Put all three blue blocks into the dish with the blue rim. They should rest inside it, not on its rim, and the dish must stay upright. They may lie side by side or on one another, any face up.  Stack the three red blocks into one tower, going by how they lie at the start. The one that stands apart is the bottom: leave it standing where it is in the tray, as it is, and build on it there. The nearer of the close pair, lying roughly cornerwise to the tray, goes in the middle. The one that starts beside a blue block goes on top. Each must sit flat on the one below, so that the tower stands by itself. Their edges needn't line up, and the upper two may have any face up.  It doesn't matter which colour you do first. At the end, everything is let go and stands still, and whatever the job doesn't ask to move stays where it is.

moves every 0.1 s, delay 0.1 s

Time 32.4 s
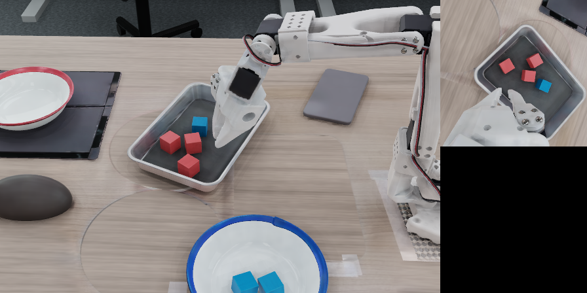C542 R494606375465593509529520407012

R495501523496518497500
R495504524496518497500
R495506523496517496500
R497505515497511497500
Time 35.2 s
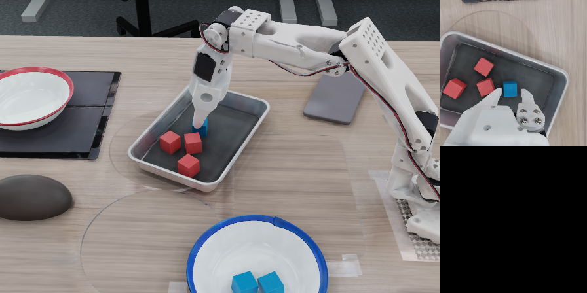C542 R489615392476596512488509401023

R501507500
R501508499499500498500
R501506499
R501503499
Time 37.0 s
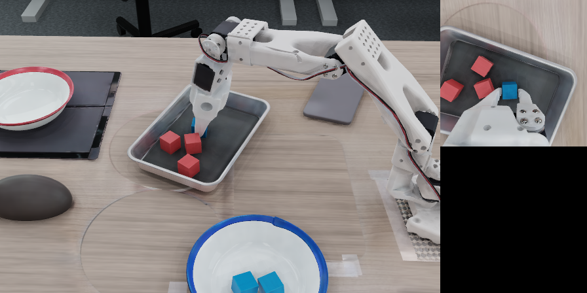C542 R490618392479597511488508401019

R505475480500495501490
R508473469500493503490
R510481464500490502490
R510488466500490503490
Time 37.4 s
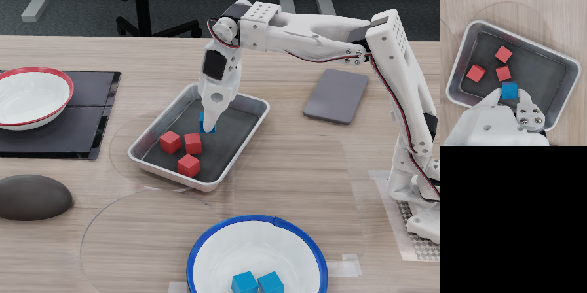C542 R493609381478597508495507400019

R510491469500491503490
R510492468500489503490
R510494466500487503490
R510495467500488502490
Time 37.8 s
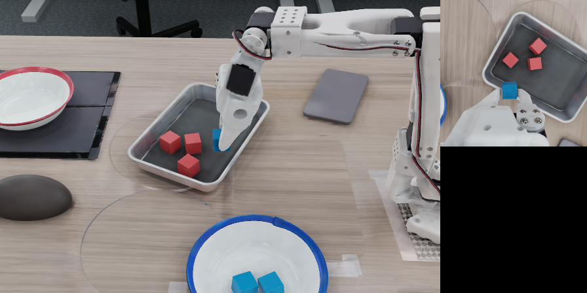C542 R497607370476597504507506400019

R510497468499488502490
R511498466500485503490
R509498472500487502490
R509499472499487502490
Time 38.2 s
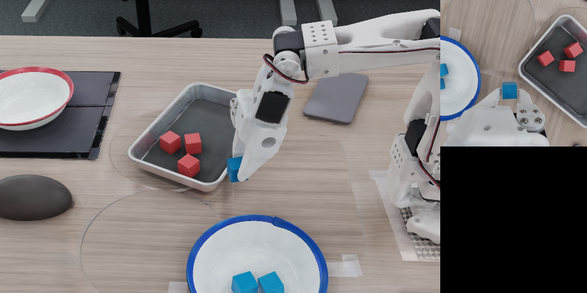C542 R501606357474597499525506403019

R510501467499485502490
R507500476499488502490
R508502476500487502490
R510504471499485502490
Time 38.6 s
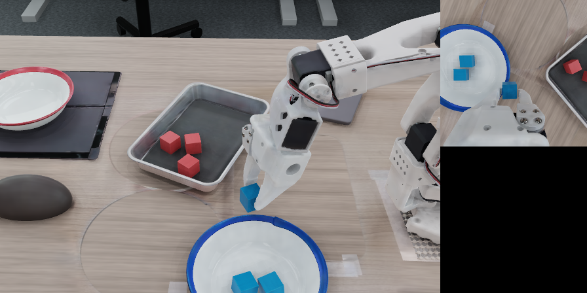C542 R505607346474596494541505409019

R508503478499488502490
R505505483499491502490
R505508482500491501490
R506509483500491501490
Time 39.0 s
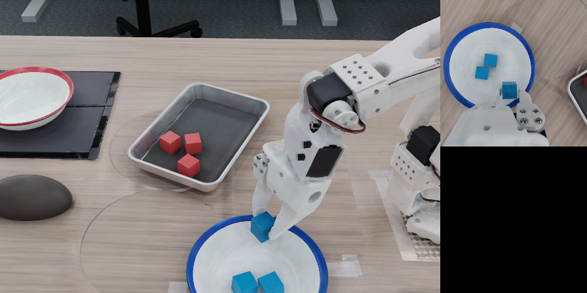C542 R507609337473596490554506416019

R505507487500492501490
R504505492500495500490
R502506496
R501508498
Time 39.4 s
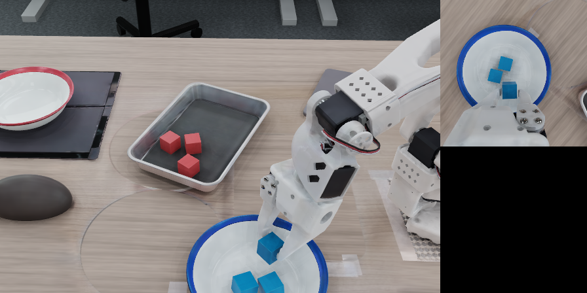C542 R508611333473595487560507420019

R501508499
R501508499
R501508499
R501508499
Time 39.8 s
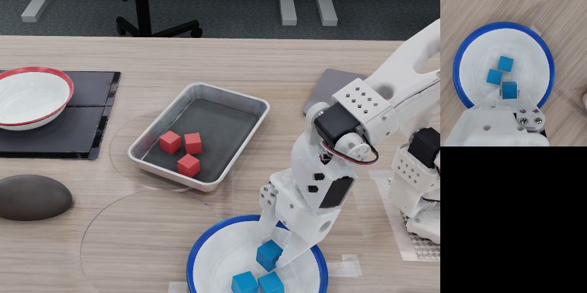C542 R508615333473595487560507421019

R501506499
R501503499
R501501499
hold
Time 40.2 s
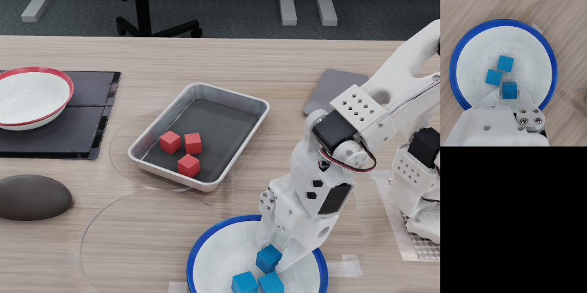C542 R508616333473595487560507421019

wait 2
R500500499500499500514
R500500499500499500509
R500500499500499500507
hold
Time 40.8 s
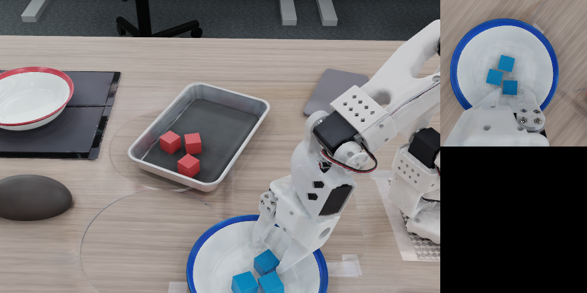C542 R508616333473595487561507421027

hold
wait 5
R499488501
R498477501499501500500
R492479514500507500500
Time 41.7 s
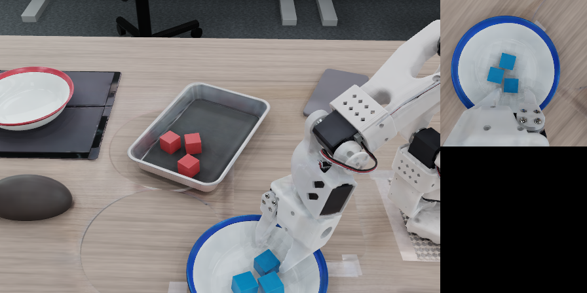C542 R509615333475596488561506421027

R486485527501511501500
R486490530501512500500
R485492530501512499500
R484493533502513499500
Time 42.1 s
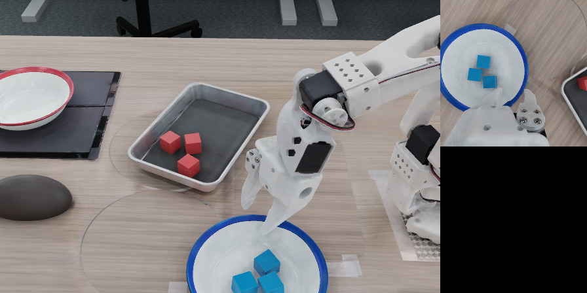C542 R504608342472596492550508414027

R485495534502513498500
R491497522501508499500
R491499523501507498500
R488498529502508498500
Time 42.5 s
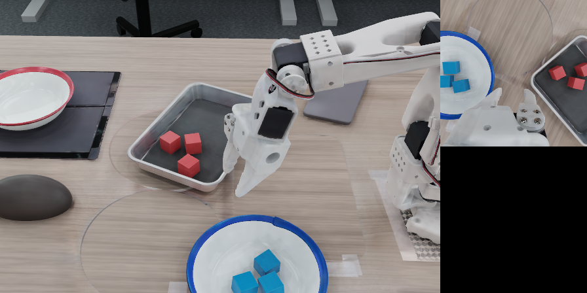C542 R499606353472596498538509408027

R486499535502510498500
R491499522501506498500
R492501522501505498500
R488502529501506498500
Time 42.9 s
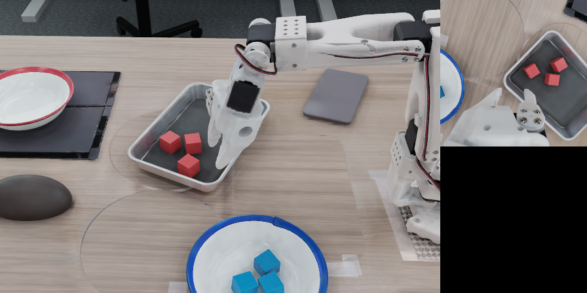C542 R494606364474597502530510405027

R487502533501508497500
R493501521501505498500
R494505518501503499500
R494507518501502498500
